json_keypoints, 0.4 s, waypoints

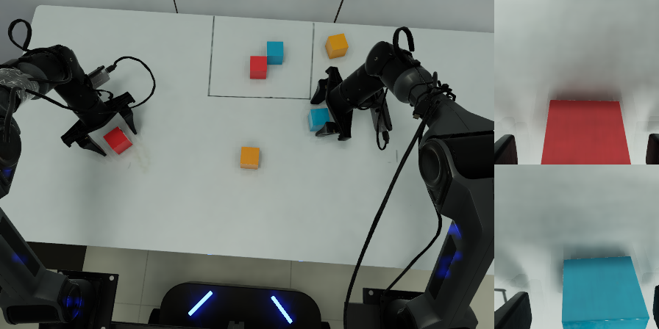R 411 -160 27, -7 37 -93, -99 -15 2, 74. L 330 295 27, -30 -25 -92, 68 -73 -3, 76. Camera 80 -13 776, 27 2 -96, 6 -100 0
{"right": {"points": [419.9, -204.7, 137.7, 457.7, -153.2, 25.8, 364.7, -167.6, 27.3]}, "left": {"points": [366.7, 325.0, 137.6, 363.0, 259.9, 26.1, 297.7, 330.0, 28.5]}}

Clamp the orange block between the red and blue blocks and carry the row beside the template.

{"right": {"points": [417.8, -204.7, 135.4, 426.9, -157.2, 23.9, 388.9, -164.0, 24.6]}, "left": {"points": [365.8, 324.8, 135.4, 343.2, 280.9, 24.3, 317.3, 309.1, 25.0]}}
